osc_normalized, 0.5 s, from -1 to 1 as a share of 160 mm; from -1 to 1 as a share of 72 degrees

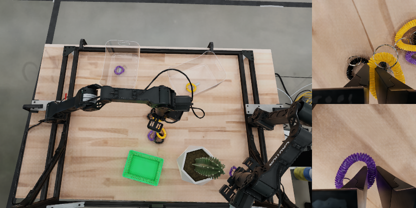R -256 -317 71, 2 -1 -100, -71 70 -2, 9. L 11 -14 73, 0 -4 -100, -92 38 -2, 4. Camera -214 21 981, 29 -1 -96, 1 -100 1

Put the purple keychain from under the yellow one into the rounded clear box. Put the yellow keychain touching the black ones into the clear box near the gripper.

[0.549, -0.059, 0.177, -0.002, -0.003, -0.366, 1.00, 0.507, 0.483, 0.359, 0.033, 0.004, 0.100, 1.00]
